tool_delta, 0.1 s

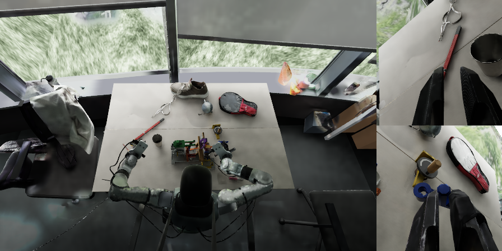R 219 1010 411, 0 39 92, 74 -62 27, 11. L -229 998 413, 21 43 88, 77 48 -42, 15. Camera 1154, 2 89 46, 100 -2 0

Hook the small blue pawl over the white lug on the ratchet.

R516491484506501476489 L500500500500500500501
